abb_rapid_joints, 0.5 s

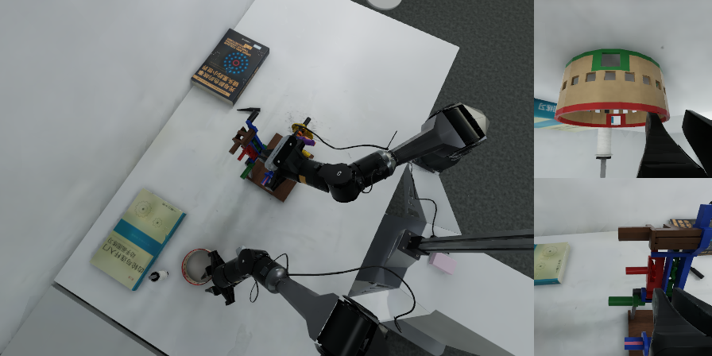R joints 54 119 -105 -60 57 84, 442 40 226, 85 -5 -53, -7 -100 -1, 12. L joints -2 113 -61 69 37 66, 423 397 51, 41 56 -72, -80 60 1, 29. Camera 321 237 876, 13 -22 -97, -87 -49 0
T_ROB_R: MoveAbsJ [54.0,119.2,-105.5,-59.5,57.1,83.6], vmax, fine, tool0;
T_ROB_R: g_MoveTo 11.7;
T_ROB_L: MoveAbsJ [-2.2,113.2,-60.7,68.5,37.2,65.8], vmax, fine, tool0;
T_ROB_L: g_MoveTo 28.8;

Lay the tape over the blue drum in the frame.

T_ROB_R: g_MoveTo 11.8;
T_ROB_L: MoveAbsJ [-0.8,115.5,-62.4,71.0,35.8,63.8], vmax, fine, tool0;
